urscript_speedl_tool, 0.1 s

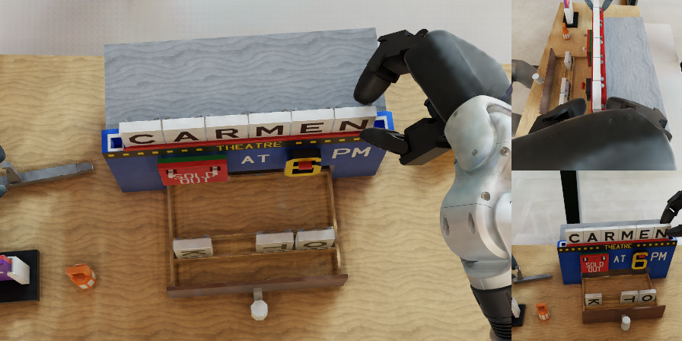R 100 647 258, -73 68 -5, -7 0 100, 24, tips -26 63 124, -26 94 123, -58 39 54. L -252 757 238, 53 85 6, -16 3 99, 22, tips 13 65 125, 12 90 123, 46 35 50. Camera 880, 0 95 31, 100 0 0

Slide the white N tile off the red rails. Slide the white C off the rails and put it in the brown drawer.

speedl(in_tool([0.000, 0.000, 0.000, 0.00, 0.00, 0.00]), a=5) # right
rq_move(177) # right
set_thumb([0.000, 0.000, 0.000]) # right
set_index([0.000, 0.000, 0.000]) # right
set_middle([0.000, 0.000, 0.000]) # right
speedl(in_tool([-0.273, -0.025, -0.117, 0.09, -0.34, 0.12]), a=5) # left
rq_move(173) # left
set_thumb([0.000, 0.000, 0.000]) # left
set_index([0.000, 0.000, 0.000]) # left
set_middle([0.000, 0.000, 0.000]) # left
